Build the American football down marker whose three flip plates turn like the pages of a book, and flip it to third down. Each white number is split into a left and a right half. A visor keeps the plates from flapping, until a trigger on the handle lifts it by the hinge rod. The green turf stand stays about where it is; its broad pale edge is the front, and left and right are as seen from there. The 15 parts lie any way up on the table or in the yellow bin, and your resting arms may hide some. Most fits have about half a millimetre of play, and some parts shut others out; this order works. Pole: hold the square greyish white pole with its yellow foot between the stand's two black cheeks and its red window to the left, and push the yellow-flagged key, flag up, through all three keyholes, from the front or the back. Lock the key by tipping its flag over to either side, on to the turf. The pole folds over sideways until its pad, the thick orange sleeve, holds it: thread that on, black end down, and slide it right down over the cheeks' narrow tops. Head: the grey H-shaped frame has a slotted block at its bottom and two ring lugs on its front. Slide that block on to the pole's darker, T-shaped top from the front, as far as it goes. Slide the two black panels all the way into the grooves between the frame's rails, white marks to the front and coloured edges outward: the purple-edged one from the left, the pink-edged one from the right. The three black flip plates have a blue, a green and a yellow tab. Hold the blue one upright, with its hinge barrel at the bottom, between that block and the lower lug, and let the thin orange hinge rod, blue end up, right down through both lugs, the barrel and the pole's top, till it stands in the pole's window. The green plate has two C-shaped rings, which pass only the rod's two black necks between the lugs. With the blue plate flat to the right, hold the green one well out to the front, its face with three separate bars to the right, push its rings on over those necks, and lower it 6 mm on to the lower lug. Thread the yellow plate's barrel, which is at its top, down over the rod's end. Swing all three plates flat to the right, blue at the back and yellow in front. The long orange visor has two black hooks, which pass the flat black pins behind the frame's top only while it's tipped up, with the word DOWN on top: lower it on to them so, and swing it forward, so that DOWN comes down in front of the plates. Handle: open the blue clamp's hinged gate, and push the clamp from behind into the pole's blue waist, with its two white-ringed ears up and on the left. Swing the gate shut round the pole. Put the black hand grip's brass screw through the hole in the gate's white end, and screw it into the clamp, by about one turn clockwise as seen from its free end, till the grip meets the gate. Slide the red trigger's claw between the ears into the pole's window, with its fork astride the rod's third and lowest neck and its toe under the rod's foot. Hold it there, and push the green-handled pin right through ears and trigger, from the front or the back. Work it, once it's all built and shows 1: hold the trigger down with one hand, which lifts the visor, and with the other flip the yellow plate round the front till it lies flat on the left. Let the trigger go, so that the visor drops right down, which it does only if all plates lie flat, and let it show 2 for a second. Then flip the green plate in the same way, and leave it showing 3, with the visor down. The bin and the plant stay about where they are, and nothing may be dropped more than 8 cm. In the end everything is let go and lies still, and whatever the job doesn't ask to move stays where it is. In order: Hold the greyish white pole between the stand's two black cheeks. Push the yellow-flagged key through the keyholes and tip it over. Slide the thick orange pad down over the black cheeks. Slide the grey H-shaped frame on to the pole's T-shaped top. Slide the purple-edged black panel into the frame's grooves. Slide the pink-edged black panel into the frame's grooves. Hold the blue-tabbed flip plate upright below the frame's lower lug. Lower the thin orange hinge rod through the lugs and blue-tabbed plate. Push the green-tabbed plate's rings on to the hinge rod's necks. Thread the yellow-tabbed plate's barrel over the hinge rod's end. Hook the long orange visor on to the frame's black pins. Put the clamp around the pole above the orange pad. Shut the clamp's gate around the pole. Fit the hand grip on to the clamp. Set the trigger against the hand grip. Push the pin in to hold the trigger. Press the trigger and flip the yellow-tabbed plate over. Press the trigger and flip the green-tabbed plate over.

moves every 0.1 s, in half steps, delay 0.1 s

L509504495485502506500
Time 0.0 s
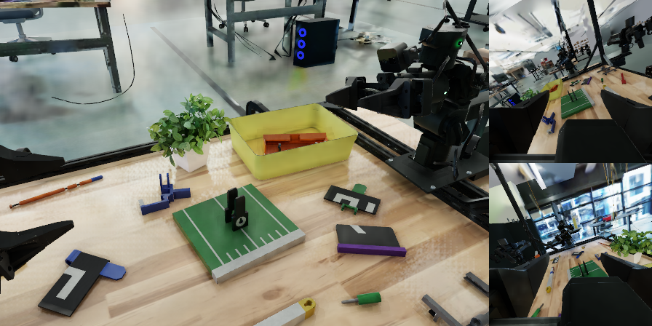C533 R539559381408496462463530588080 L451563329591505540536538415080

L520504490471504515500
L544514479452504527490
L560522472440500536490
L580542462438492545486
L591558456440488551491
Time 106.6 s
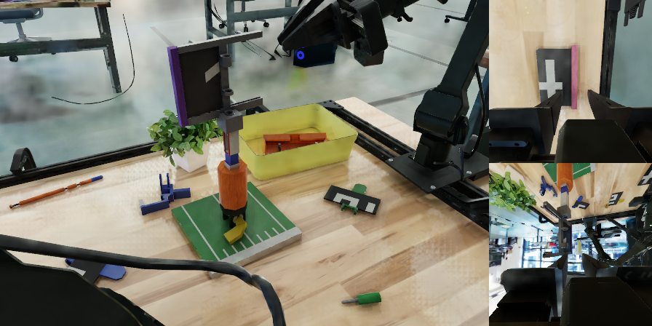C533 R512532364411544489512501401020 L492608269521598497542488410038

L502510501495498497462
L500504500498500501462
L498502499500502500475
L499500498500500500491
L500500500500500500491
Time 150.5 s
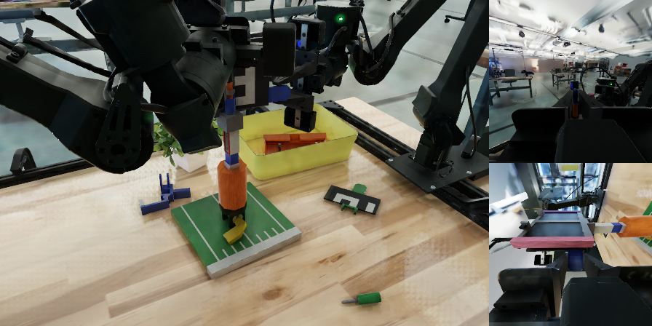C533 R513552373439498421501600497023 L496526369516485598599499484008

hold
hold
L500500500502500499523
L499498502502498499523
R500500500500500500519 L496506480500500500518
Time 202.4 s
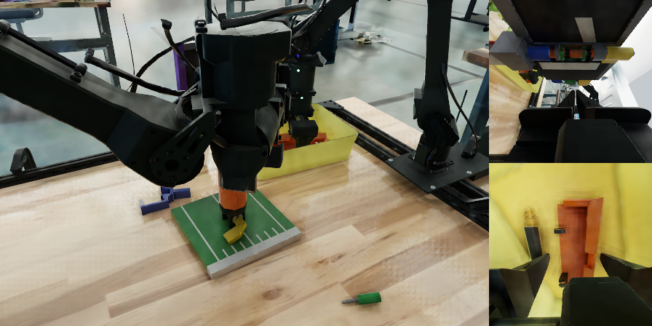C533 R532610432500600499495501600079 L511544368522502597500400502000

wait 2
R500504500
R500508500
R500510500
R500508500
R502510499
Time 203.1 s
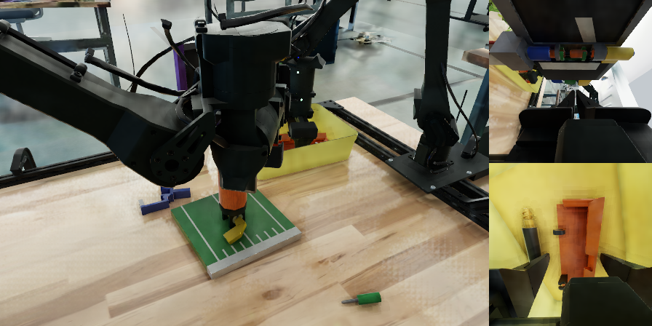C533 R532612432500600499495501600079 L511544368522502597500400502000

R500508500
R502510499
R500508500
R502506499
R500500500
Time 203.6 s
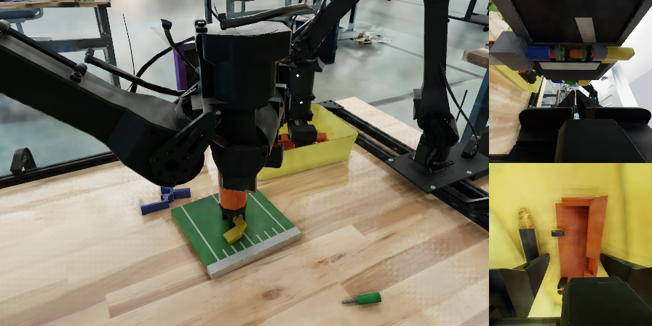C533 R531613432499600500495500600079 L511544368522502597500400502000

R500500500
R500498500
hold
hold
hold
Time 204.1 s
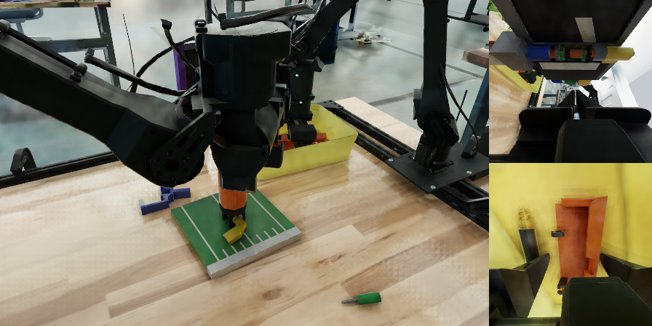C533 R531613432500600499495501600079 L511544368522502597500400502000

R500498500
hold
R500498500501500502460
R500500500501500502460
R500500500500500500460
R500500500500500500460
R500500500500500500460
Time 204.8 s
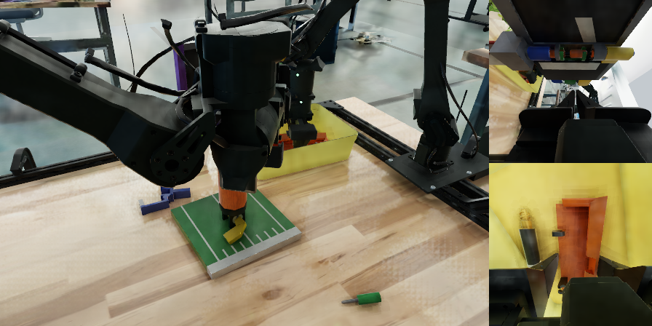C533 R531612432499600499495501600051 L511544368522502597500400502000

R500500500500500500460
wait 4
R500470500 L495470491500502500514
R502440499 L487442483501502502507
R499416498 L478418473501502502506
R499410498 L471412473501500504500
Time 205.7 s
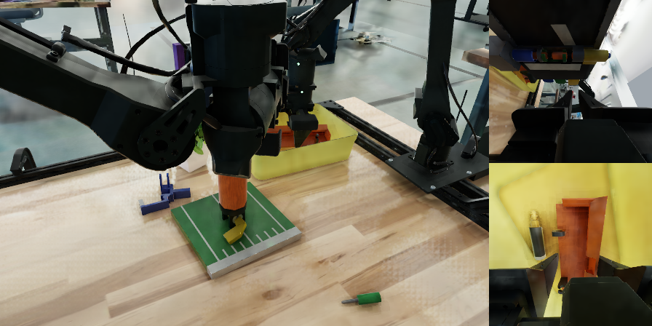C533 R531603432500600499495501600051 L509534365523502597501400501006

R464416498501492510490 L464412475502500506505
R434426496503486518490 L458412479502502506505
R399430490504478528490 L451424502505506515508
R385432486503474532490 L443430525508508521506
R383428476501472533490 L440440543512508528509
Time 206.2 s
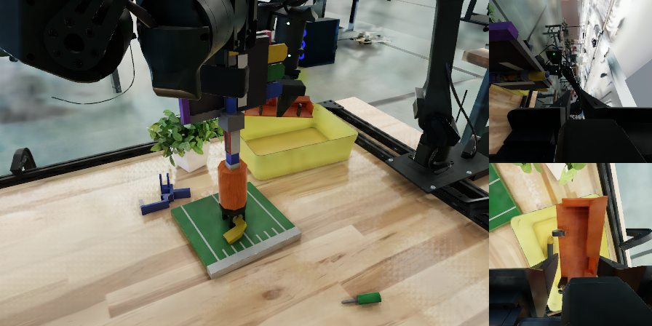C533 R513584431482598500483497598051 L498513364526501596510401498015

R385424471503472532490 L438446545515510531506
R389420464504474534490 L431450543520510532509
R396418458504472534490 L428450540522510533506
R402414452502472535490 L424450531525508534509
R408412448502472535490 L422450525527508534506
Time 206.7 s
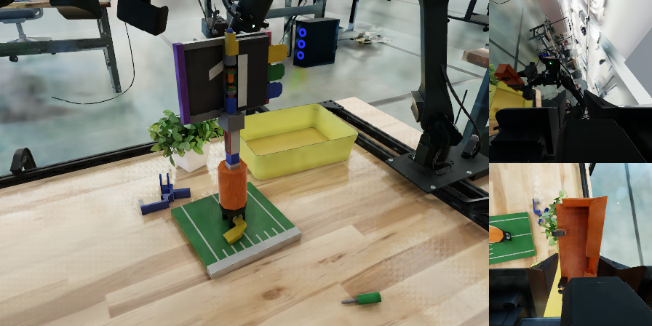C533 R485565421455589495462486591051 L481500375535494593535408481028

R428428454502478529490 L435472527528508546510
R449444461502482520490 L448488530530510554508
R475472480501490510490 L477526542528514567512
R492490494 L499554552526518576509
L508576556522520575512
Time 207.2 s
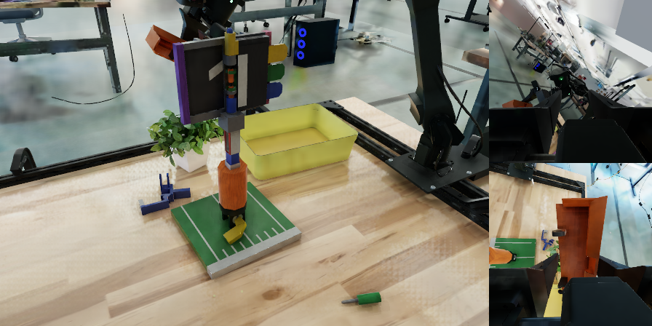C533 R474553413443582489453479586051 L470501385550493586569442456044

L506582555518522570508
L498584551517524564511
L491586547516526560508
L482588539516530556512
L475590536516532554508
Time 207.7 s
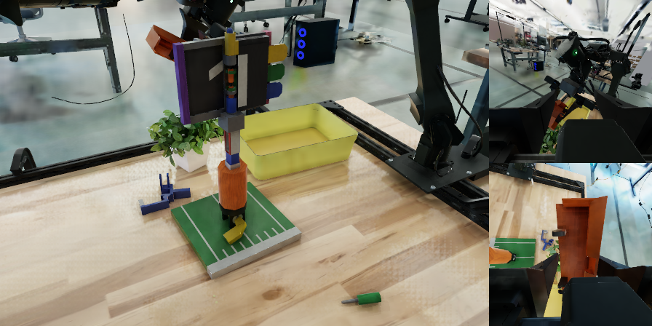C533 R474553414443582489453479586051 L469520396565512575576486436060

L467588529516534547512
L461588522515536544508
L460574512514534533510
L460560507514530525506
L480532502508518512500
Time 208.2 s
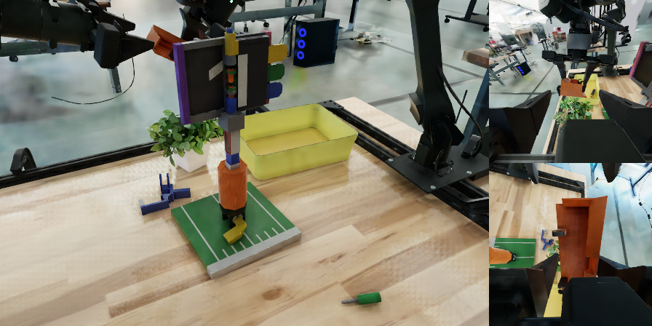C533 R474553414443582489453479586051 L458541402579529554550520416077

L494510500503506503500
hold
hold
hold
hold
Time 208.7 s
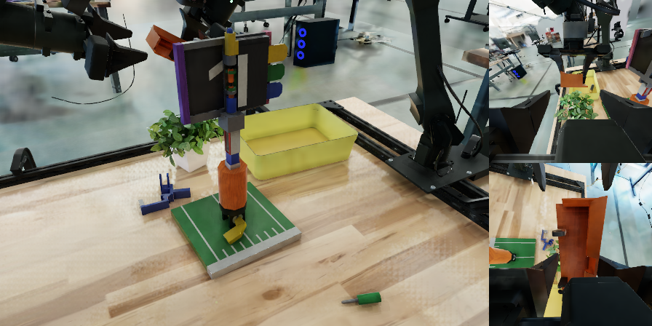C533 R474553414443582489453479586051 L457542402580530552547521415077

L515504510
L531506522500502500500
L538508524
L534508523
L526506517
L519508513
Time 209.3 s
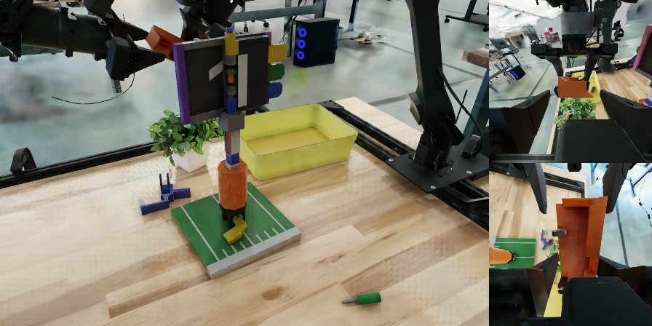C533 R474553414443582489453479586051 L464544406581530551546522414077

L510504505498500501460
L503500503500500500460
L500500500500500500460
L500502500500500500460
L500502500500500500460
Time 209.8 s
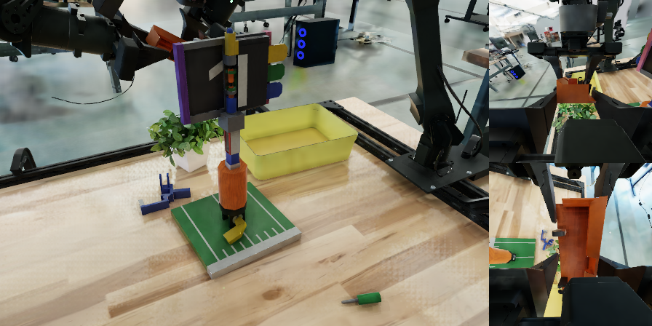C533 R474553414443582489453479586051 L466545407580531551546521414051

L500500500500500500460
hold
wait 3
R500502500500500500527
R500500500502500499527
R516480504500500500523
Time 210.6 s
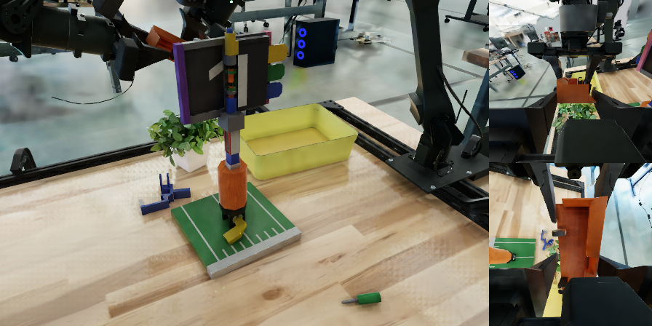C533 R474553414443582489453479586062 L466545407580531551546521414051

R528458504500500500505
R535452506
R535454506
R525464484494512502500
R516470464487526504500
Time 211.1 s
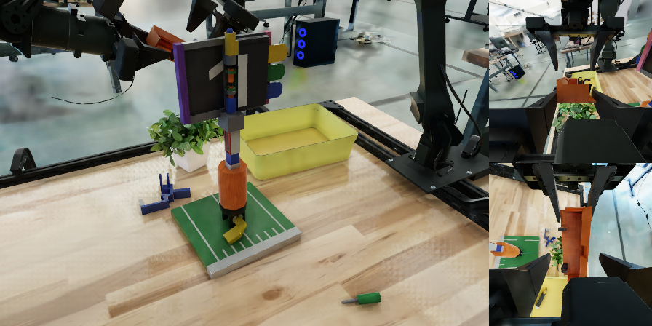C533 R481543414442581489455479587076 L466545407580531551546521414051

R520464434473542506500
R529452421464554511500
R538446416456558513500
R541448419452558514500
R545454426448556515500 L505484488516506504490
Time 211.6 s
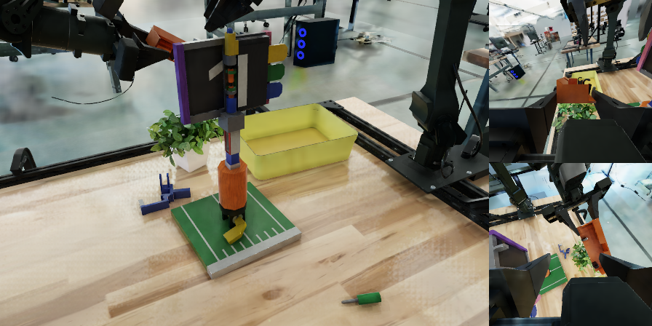C533 R488531395432573493498507600076 L466545407580531551546521414051

R545458433446554516500 L511470474530512510490
R545462441442550515500 L519446453553520516490
R546468445441548513500 L524434439568524518490
R545472449439546512500 L525432430577524519490
R544476452437544512500 L526434426577526519490
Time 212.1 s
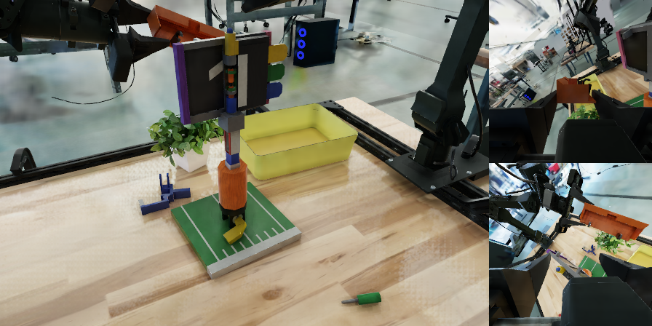C533 R500521379420560494535554577076 L471533396586518548527563427051

R537484456436544510500 L527438421577524519490
R535490456436542508500 L528444419578524519490
R523508458439540505500 L530448418578522519490
R514522456441540505500 L528452419576522517490
R499538461458534500500 L522478439556518513490
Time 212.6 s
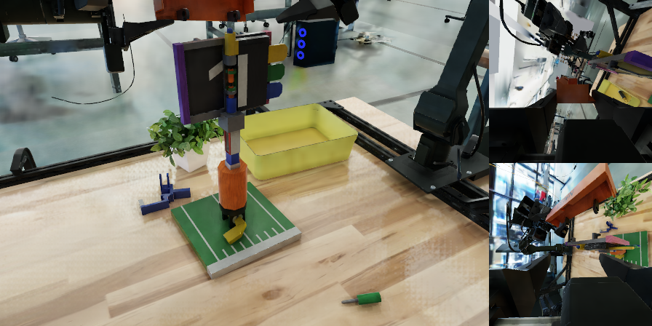C533 R507521367414551496549585522076 L478519376594505534502598480051

R488546468474528495500 L515500460538512508490
R489530483491514497500 L507526481517504501490
R496510493498504499500 L503540491506502500490
L501526498
L500506500
